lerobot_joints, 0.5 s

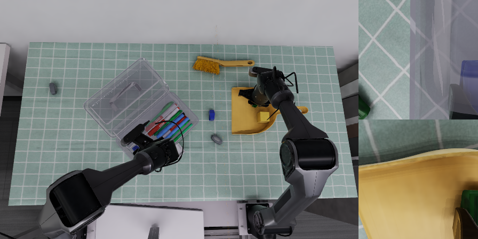R joints 1 119 -79 -12 54 23, 396 -332 27, 0 -19 -98, -26 -95 18, 21. L joints -57 116 -67 19 66 -108, 210 96 24, 4 41 -91, 65 -70 -28, 18. Camera 147 12 868, 21 -6 -98, -1 -100 6
{"right_j1.pos": 1.3, "right_j2.pos": 119.4, "right_j3.pos": -79.4, "right_j4.pos": -11.6, "right_j5.pos": 54.1, "right_j6.pos": 23.3, "right_grip.pos": 21, "left_j1.pos": -56.8, "left_j2.pos": 116.4, "left_j3.pos": -67.3, "left_j4.pos": 19.4, "left_j5.pos": 66.2, "left_j6.pos": -108.4, "left_grip.pos": 18}

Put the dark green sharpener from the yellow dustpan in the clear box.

{"right_j1.pos": 1.4, "right_j2.pos": 117.4, "right_j3.pos": -80.7, "right_j4.pos": -10.9, "right_j5.pos": 57.3, "right_j6.pos": 22.4, "right_grip.pos": 0, "left_j1.pos": -58.7, "left_j2.pos": 113.0, "left_j3.pos": -67.9, "left_j4.pos": 18.3, "left_j5.pos": 67.6, "left_j6.pos": -108.5, "left_grip.pos": 27}
